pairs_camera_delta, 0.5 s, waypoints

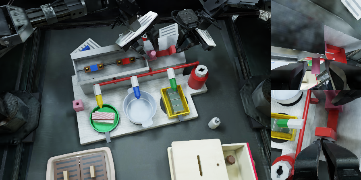R 146 -136 768, -56 56 60, -41 -83 39, 0. L 55 -125 755, 46 57 68, 73 -68 7, 32. Camera 805, -2 -42 -91

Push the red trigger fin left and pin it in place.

R: position x=+21 y=-3 z=+0 | L: position x=-3 y=-14 z=-56 rotation rx=+0.0 ry=+0.5 rz=+0.1 grip=+1
